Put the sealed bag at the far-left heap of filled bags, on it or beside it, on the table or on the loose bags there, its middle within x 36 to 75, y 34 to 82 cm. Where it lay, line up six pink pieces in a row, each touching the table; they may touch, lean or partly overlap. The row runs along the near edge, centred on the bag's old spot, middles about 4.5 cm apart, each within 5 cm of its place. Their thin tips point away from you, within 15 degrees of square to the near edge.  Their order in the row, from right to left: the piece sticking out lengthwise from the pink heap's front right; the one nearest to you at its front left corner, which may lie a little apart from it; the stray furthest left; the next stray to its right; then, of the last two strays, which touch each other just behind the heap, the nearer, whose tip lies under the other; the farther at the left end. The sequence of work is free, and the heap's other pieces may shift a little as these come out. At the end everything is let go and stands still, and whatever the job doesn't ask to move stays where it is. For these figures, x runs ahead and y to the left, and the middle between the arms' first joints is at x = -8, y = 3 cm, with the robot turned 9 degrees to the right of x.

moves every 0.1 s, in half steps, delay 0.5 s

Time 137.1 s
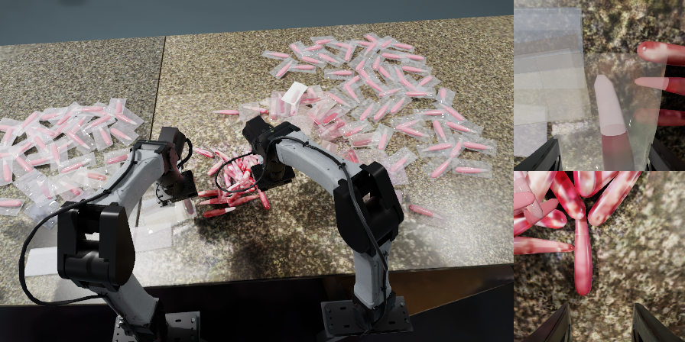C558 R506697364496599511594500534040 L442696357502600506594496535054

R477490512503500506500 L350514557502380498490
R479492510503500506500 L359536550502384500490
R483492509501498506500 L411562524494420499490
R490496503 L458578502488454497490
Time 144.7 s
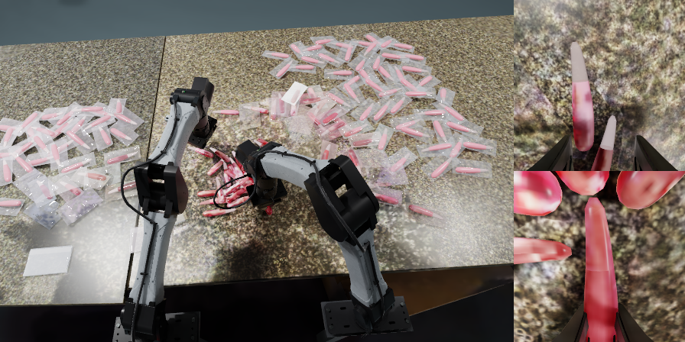C558 R505716356501600498594499534018 L453703412492597523547484587041

R585516427507540507490 L488520497
R563542445492530497490 L488514497
R533544473489518493490 L488512495
R522536484489512493490 L488510497
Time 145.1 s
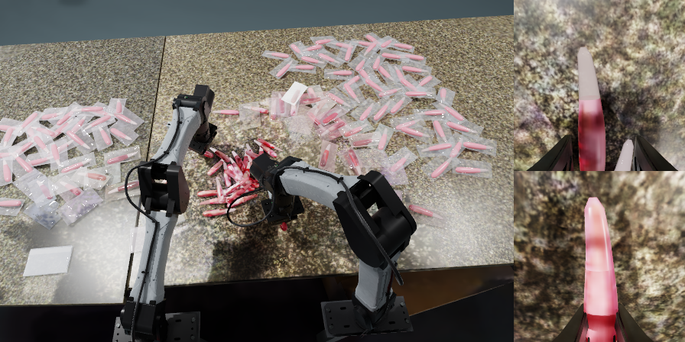C558 R516710341501600499596500527018 L452711411490598517546489588041

R510520497492508495490 L488508497
R508510501496506498490 L488508497
R506502505 L490504497
R504500504 L490502499
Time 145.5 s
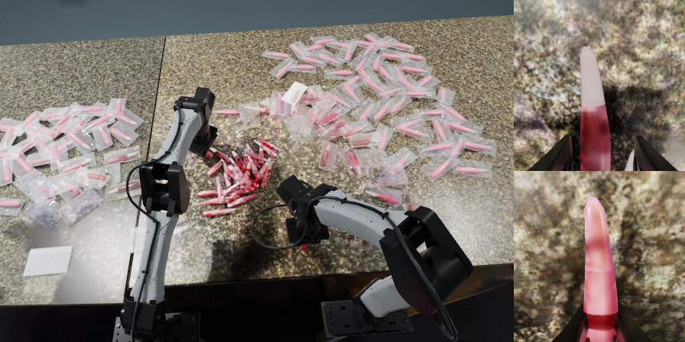C558 R529712328498600502599501510018 L452713411490598516546491588041

R504500504 L492502499
R504500504 L492502499
R502500504
L504502496
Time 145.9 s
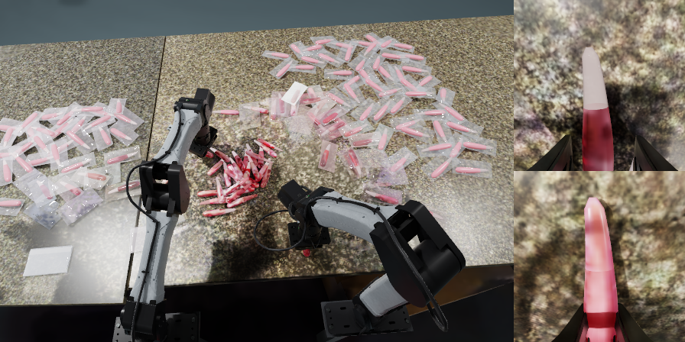C558 R530716326501600498600499508018 L452714410490598515546491588041

L506502497
L506502497
L506502499
L506502499
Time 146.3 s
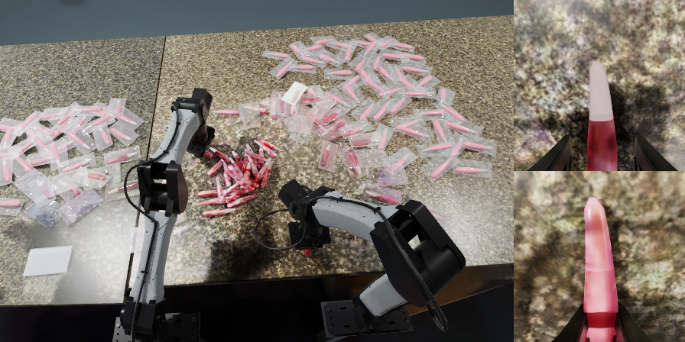C558 R530716327501600498600499507018 L450714411490598515544491589041

L504500498
L504502498
L504502498
L504502498
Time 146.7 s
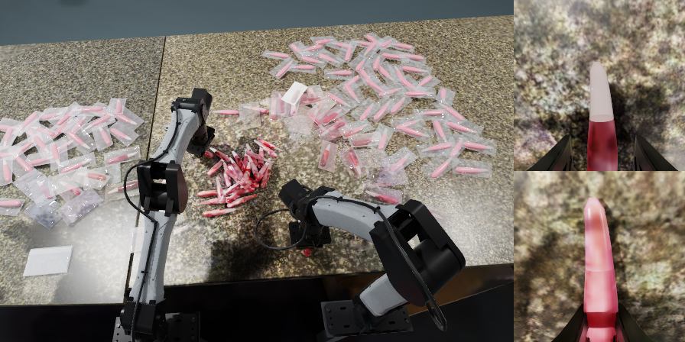C558 R531716327501600498600499506018 L450714411490598515544491589041

L502502498498500500468
L502500500498500500468
L501500506502500498486
L503498510504500498492
L502498504502502498492
L500498500500500500492
R498494504504500502517 L502470504506500499490
R495488506506500505517 L503442510512502499490
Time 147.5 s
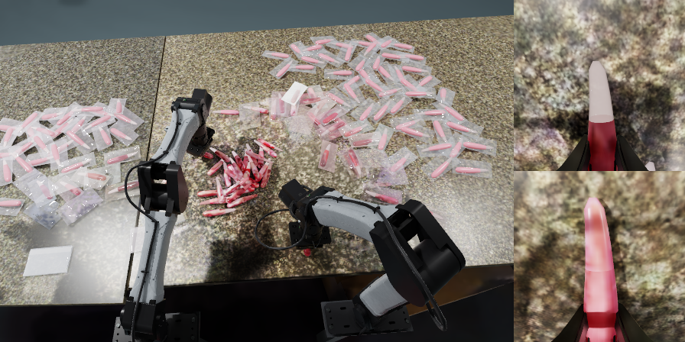C558 R531716327501600498600499506018 L449714410490599513544493589017

R495478510509500507513 L517400491516510497490
R491468513513500509500 L530354475520518498490
R488428523525500516500 L563352427518536500490
R485394531532500521500 L590372396518554500490
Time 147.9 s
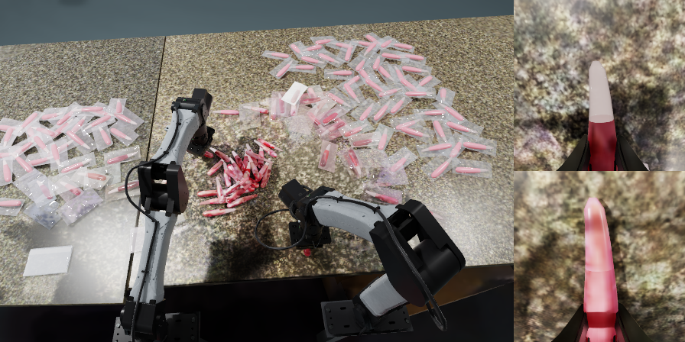C558 R531716327501600498600499506019 L450714410490598514544492589017

R506354543536498519500 L603420361508564503490
R528334549535498513500 L602458349502568504490
R560336550532496505511 L594478348499566506490
R580342549532494499511 L592478350502566504490
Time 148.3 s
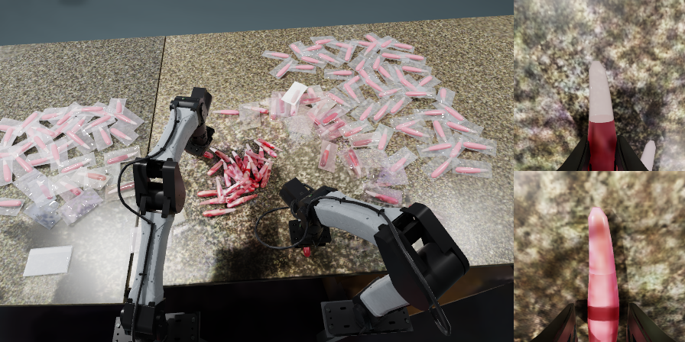C558 R530713328499600502600501506034 L451708407491598516547490588017

R596350547531490493514 L591470354506566503490
R602354545531488491509 L593468354508566501490
R607356542529484489513 L593472354508566501490
R605356538529484487509 L591480356508564503490
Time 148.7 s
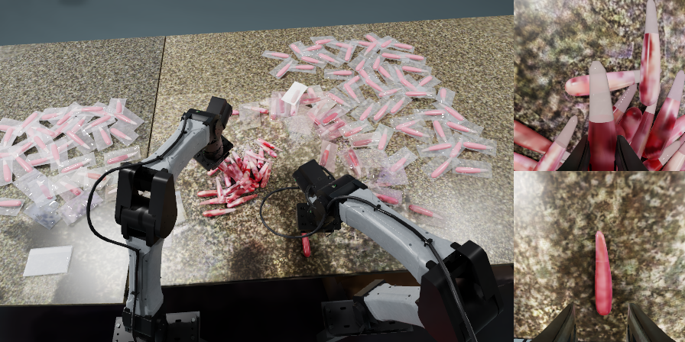C558 R533692334490598518600509503036 L468698384496598521571488569017

R593368534525482488512 L583502359506560505490
R581384533521480488509 L577522362506556505490
R554416523513480491505 L534556407499536510490
R531440515510480495500 L498580452495518516490
